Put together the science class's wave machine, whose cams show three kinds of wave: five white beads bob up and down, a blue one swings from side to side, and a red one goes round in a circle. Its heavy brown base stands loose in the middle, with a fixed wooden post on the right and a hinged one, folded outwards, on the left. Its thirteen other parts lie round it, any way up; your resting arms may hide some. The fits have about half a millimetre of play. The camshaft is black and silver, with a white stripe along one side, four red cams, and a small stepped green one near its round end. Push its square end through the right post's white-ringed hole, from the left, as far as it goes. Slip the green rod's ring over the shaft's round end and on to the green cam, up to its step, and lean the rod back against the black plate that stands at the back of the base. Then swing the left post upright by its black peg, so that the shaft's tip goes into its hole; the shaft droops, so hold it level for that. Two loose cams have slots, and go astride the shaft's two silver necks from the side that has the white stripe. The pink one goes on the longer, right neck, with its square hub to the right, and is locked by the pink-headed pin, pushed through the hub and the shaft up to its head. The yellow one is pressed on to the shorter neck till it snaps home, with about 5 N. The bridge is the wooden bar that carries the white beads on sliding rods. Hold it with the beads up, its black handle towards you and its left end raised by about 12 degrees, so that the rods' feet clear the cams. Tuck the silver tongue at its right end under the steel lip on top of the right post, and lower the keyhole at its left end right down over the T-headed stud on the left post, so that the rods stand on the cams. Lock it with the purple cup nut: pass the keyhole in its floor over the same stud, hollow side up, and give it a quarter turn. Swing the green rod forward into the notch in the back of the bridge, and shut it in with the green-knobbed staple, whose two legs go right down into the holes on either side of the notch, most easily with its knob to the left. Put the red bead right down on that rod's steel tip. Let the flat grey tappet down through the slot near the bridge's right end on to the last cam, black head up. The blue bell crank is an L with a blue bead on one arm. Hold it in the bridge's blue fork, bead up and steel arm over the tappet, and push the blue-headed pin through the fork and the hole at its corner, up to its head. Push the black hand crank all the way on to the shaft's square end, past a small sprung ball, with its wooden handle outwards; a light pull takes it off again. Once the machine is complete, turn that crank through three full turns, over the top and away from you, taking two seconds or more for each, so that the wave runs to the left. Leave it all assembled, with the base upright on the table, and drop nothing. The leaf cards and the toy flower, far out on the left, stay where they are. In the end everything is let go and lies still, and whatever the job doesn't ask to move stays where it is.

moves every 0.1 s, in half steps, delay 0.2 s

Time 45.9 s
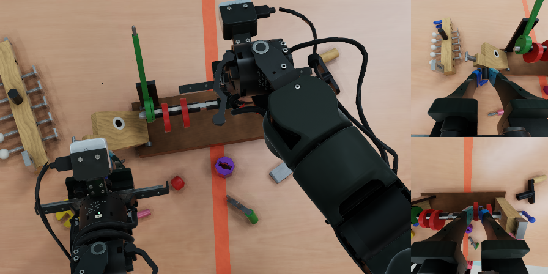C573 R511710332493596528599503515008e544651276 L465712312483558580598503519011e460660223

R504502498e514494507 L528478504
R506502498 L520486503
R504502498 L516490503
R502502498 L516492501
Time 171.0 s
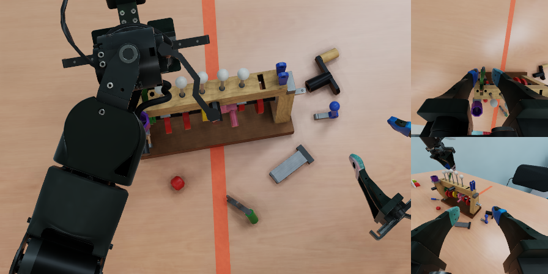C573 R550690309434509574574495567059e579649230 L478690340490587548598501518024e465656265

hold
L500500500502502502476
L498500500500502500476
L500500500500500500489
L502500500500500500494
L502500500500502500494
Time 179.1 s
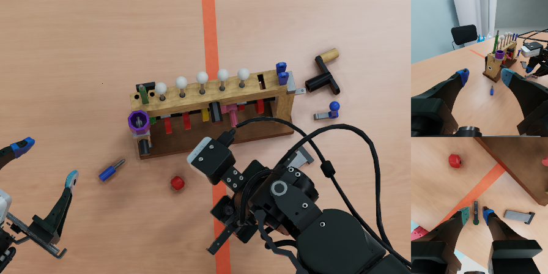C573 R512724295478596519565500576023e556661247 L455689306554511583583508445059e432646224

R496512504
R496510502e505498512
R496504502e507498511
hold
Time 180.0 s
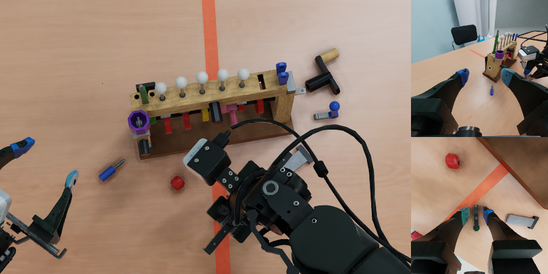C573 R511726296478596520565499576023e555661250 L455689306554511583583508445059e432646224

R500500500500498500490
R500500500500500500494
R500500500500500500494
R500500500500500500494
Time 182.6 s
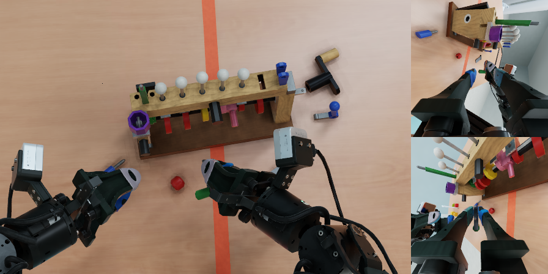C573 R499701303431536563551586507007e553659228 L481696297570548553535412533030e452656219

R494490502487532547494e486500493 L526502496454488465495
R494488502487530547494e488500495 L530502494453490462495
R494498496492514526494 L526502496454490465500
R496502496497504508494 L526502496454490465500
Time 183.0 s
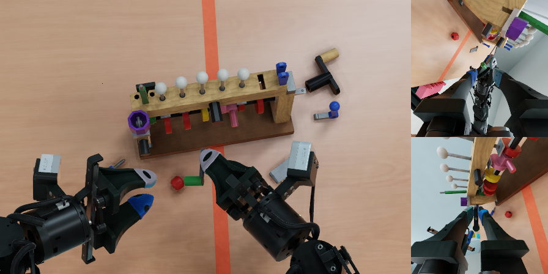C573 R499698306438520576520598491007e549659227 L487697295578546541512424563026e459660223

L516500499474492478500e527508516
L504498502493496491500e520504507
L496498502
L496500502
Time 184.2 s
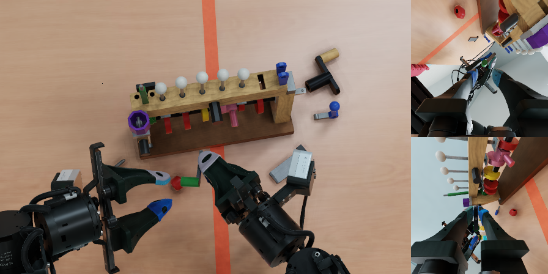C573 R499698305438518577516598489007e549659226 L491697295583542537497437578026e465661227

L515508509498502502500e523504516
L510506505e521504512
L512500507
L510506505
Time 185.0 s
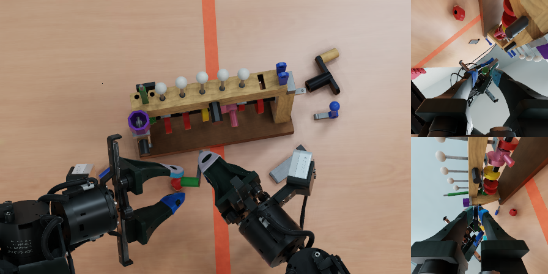C573 R499698305438518577516598489007e549659226 L495700298583543535498439579026e469662230

hold
hold
hold
L502500500500500500474
L502500500500500500474
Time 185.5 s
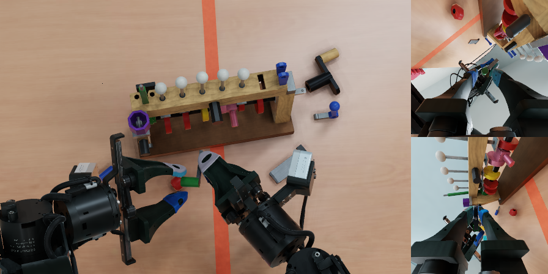C573 R499698305438518577516598489007e549659226 L496700298583543535498439579026e469662230

L502500500500500500488
L502500500500500500490
L500500500500500500490
L500500500500500500490
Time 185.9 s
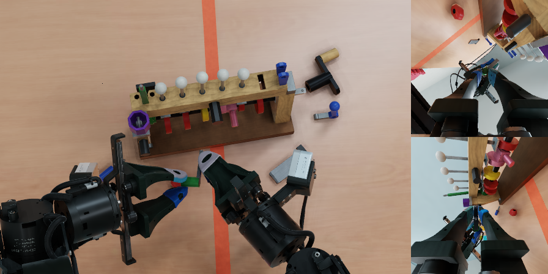C573 R499698305439518577516598489007e549659226 L496700298583544535499439579011e469662230

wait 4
R500498500500500500514
R500500500500500500512
R500500500500500500508
hold
hold
hold
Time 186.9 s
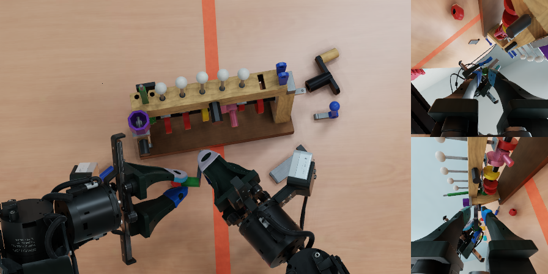C573 R499698305439518577516598489018e550658225 L496700298583544535499439579011e469662230

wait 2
R515492485
R530484468
R546486471507500480508 L471480510513508517490
R557490484515502463508 L440462520526518534490
R562486502523502456513 L424450527535522545490
R562488508526500452509 L426452529535522545490
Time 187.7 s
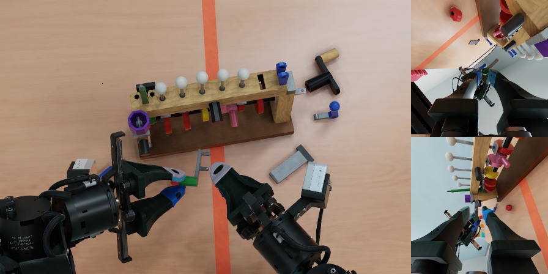C573 R506695301441521578527596494025e554656220 L491697299580549534509434574011e465662230

R561488512530496450512e544488499 L442458526535524541490
R561488512532494452508e546488501 L448464528535524541490
R559490510533492454510 L458470527535526541490
R558490508535492456506 L464472529535526541490
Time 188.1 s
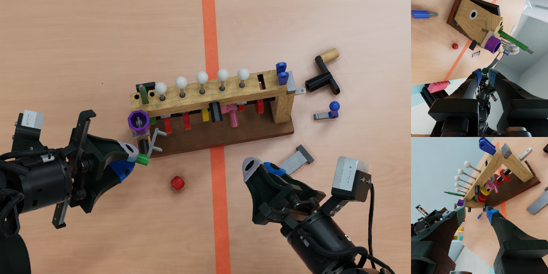C573 R518694303447524581558580514040e561654219 L478690304569563536541425553011e455661233

R561490510535490456506 L470476530535526539490
R562492508535488458500 L472478530535526539490e455480513
R561492510535486458506 L474482528533526538490e453478511
R561492510535486458500 L478484528533528538490
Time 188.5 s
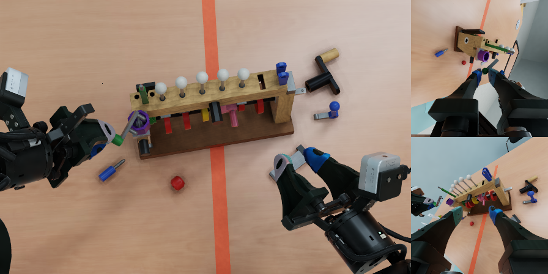C573 R529692305448518583577552537049e568651220 L470685310557571541568431524011e447658236

R561488514537482461507 L484486531533530537490
R561488514539478463505e553482540 L486488531533530537490
R563490517537476465505e556480552 L490492531533528537490
R561494514535472464500 L494494530533530537490
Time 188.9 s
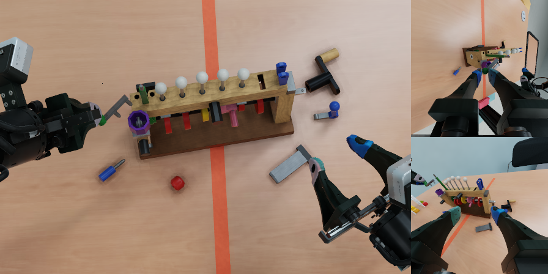C573 R542690307442511580581518556057e576649225 L466683317547574548586449494011e441655239

R537498509522482478500 L504500530531532536490
R518500507507496492500 L510504533530532534490
L524514532530534532490
L532520530528536534490
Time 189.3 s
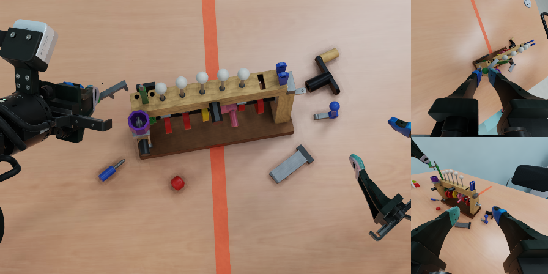C573 R550690309434509575574496567059e583646232 L467683324540573556591477465011e440654242

L537522513520530526490
Re511492509 L538518499515522515490
Re511490509 L521520491507510509490
L511524487
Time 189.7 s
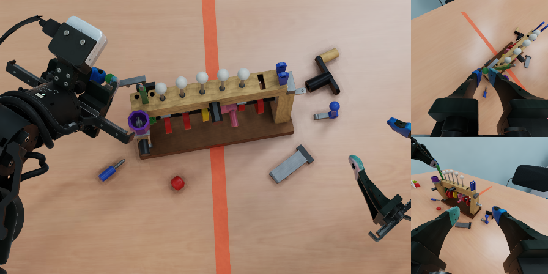C573 R550690308434508574574496567059e583646232 L472686328538570560584501445011e440654244

R502498502 L503516492
L500508496
hold
hold
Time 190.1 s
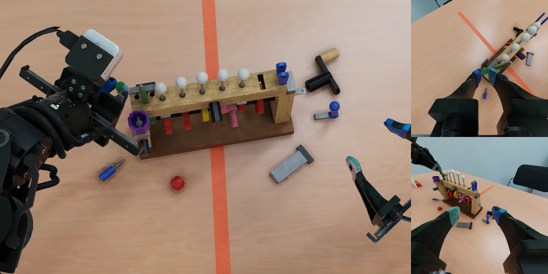C573 R549690308433509574574496567059e584645233 L474688326538570560583503444011e441654243

hold
hold
hold
hold
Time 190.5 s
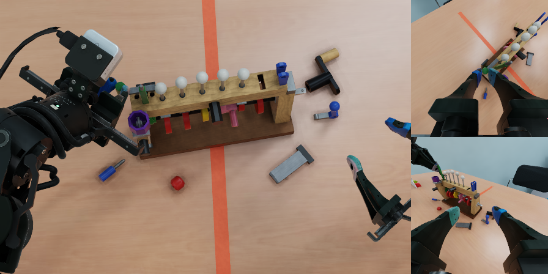C573 R550690309433509574574496567059e584645233 L474689326538570560583503444011e441655243

hold
L498500498
L498502498502498500490
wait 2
L498496502
L498496502
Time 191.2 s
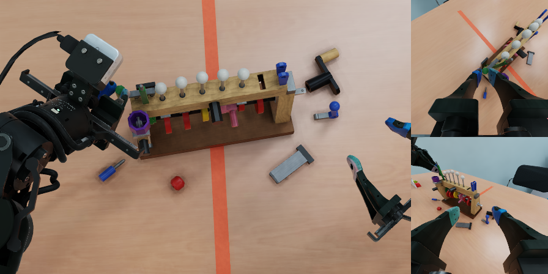C573 R550690309433509574574496567059e584645233 L474689326538570560583503444011e441655242

hold
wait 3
L500504500
L498508500
L498512498
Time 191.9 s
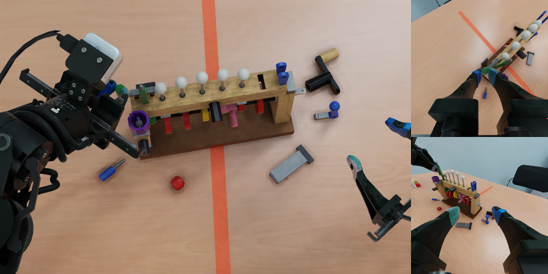C573 R550690309433509574574496567059e584645233 L474689326538570561583503445011e441655242

L500514496
L502512496
L504510496
L504512496
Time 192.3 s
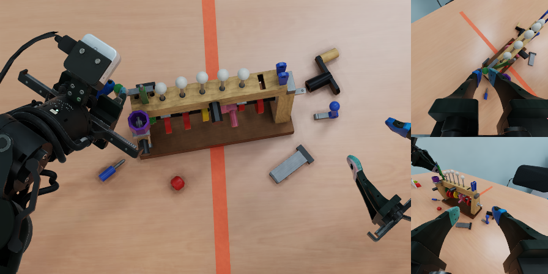C573 R550690309433509574574496567059e584645233 L473690326537569562584504445011e441655242

L502512496
L502512496
L502514496
L500500500500500500490
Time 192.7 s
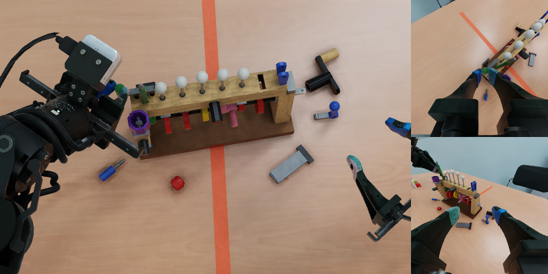C573 R550690309433509574574496567059e584645233 L473690327538569562584503445011e441655242

hold
L500500498
hold
L500500498498502500490
L502498498496502500490
L500498498
L498498500500500502490
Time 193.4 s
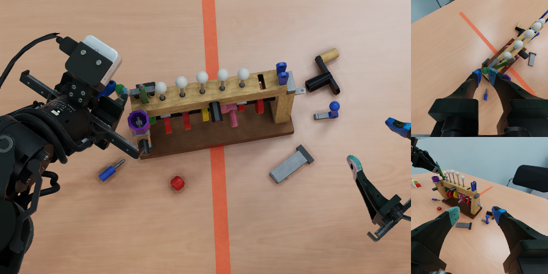C573 R550690309433509574574496567059e584645233 L474691326538570561583503445011e441655242

L500502498
L500506496
L502506498
L504504500
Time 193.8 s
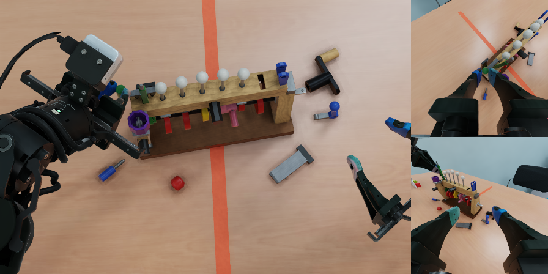C573 R550690309433509574574496567059e584645233 L474690326538570561583503445011e441655242

L502508500
L500514498
L502516498
L500516498
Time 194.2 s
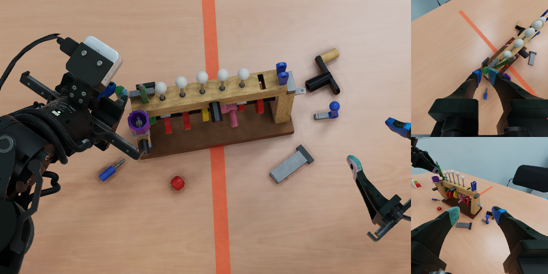C573 R550690309433509574574496567059e584645233 L473691326538569561584503445011e441655242

L500514496
L498512496
L498510496
L498508496
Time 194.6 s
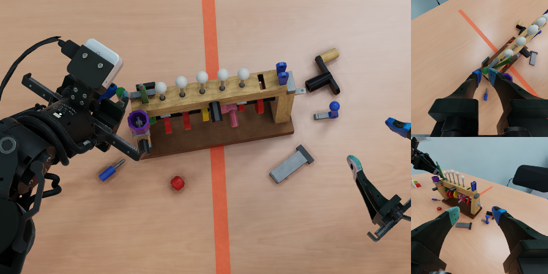C573 R550690309433509574574496567059e584645233 L473693326538569561584503445011e441655242

L498506496
L498506496
L500506498
L500504498
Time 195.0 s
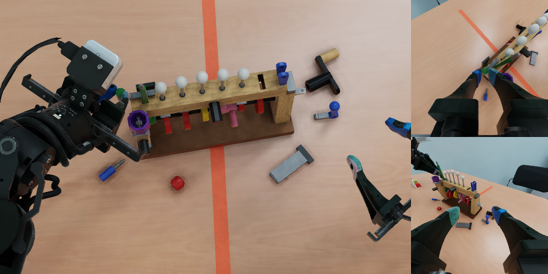C573 R550690309433509574574496567059e584645233 L473693326538569562584503445011e441655242

hold
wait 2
L500502498498502500514
L500502498498502500508
L500500500498500500505
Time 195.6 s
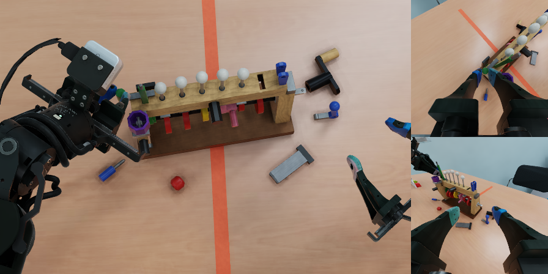C573 R550690309433509574574496567059e584645233 L473693326538570561583503445012e441655242

L504494504
L502494502
L502496502
L502496502
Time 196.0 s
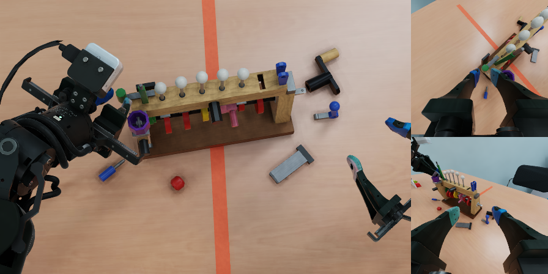C573 R550690309433509574574496567059e584645233 L473694325537571560583503445018e441655241

hold
L492484493
L485472483
L482472469
L487480459500500502500
L506498444500506502506
L517514435502508502506
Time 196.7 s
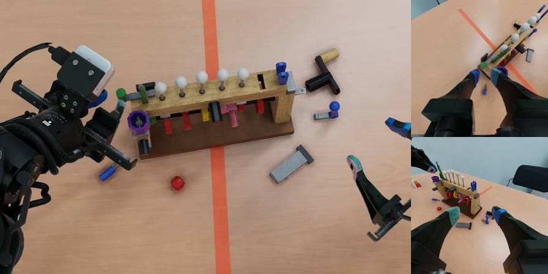C573 R550690309433509574574496567059e584645233 L472689320538570560583503444018e438653236

L523522429500510502500
L527534436498512502506
L528544446498514502505
L534552446496516500500
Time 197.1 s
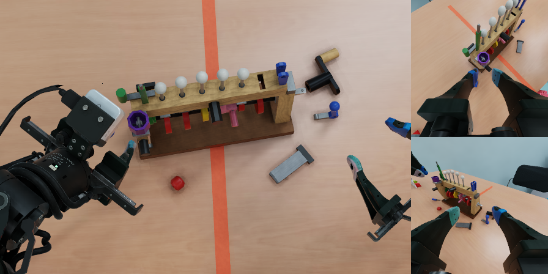C573 R550690309433509574574496567059e584645233 L476692309542569559579504439026e437651228

L521538463494510500500
L522544476496510500500
L525556484500516502500
L530564478496518502500
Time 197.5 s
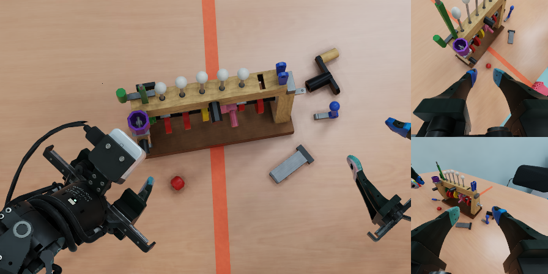C573 R550690309433509574574496567059e584645233 L481699302546570555574504432028e438651225

L517540489496510500500
L510532503498506500505
L507532511500508500505
L509534509498508500500
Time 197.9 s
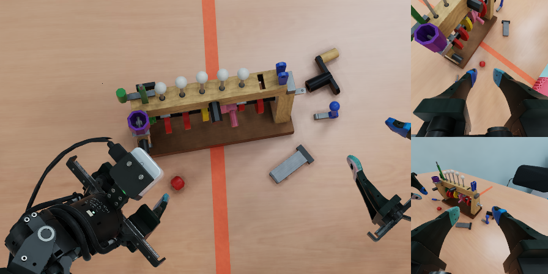C573 R550690309433509574574496567059e584645233 L485708300551571549567503426030e440653227

L507528509498506500500
L506522506e496502526
L504518504500504502500e492498524
L502518502498506502500
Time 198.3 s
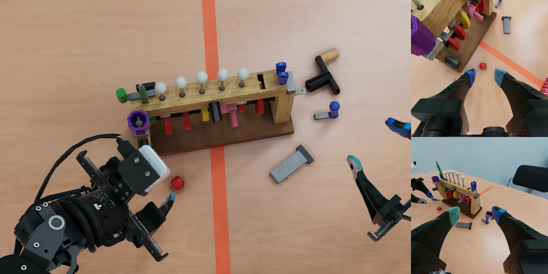C573 R550690309433509574574496567059e584645233 L488714302554570547564502423033e441655231

L500518506
L502516504
L504514502500504500500
L504510500
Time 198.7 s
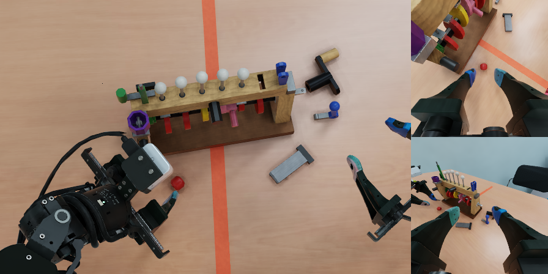C573 R550690309433509574574496567059e584645233 L487717303554571545563502422033e441655235

L500506500
Le494496506
Le494496506
hold
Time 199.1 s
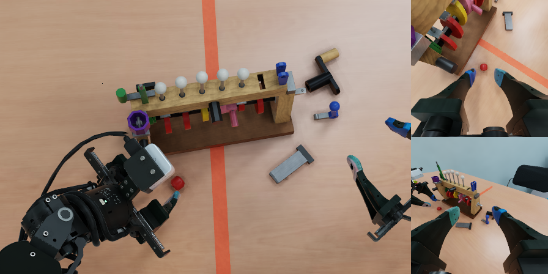C573 R550690309433509574574496567059e584645233 L489718303555571544561502421033e441655236

L496500502
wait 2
L499514508500498502500
L501526512500496504500
L503528510
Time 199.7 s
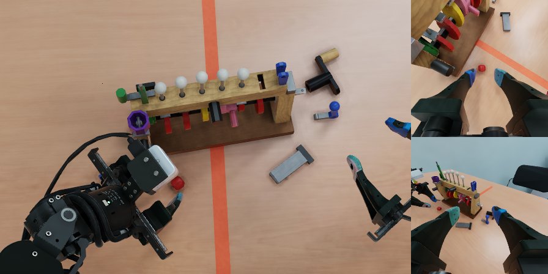C573 R550690309433509574574496567059e584645233 L488719303555571544562502421033e442655237

L510522503
L506518502
L508516503
L508510503
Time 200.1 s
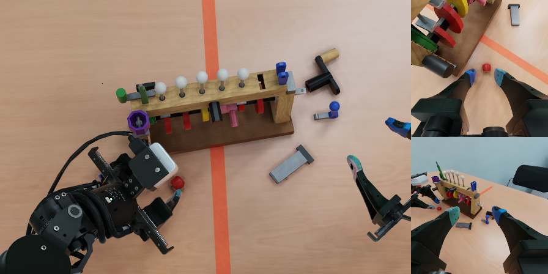C573 R550690309433509574574496567059e584645233 L488723305553572545563503422033e444657239

L508510503
L508512503
L508516503
L506510500
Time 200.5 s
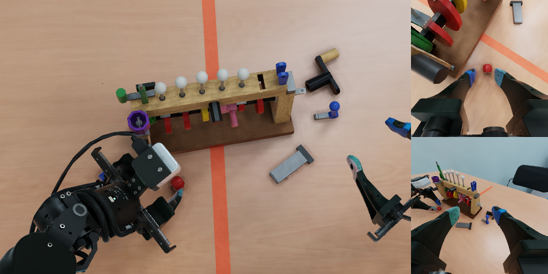C573 R550690309433509574574496567059e584645233 L489725305553572545563503422033e445657240

L504504500
L504500500
L506500498
L506500498
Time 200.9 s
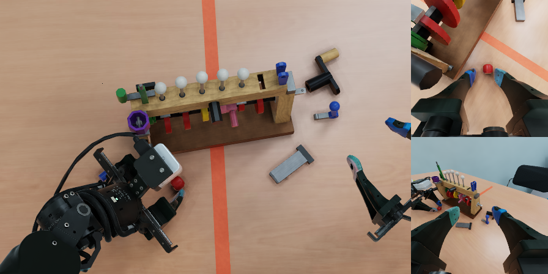C573 R550690309433509574574496567059e584645233 L489727305553572545563503422033e446658241

L506500498
L504500498
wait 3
L500500500502500500467
L500500500502500500467
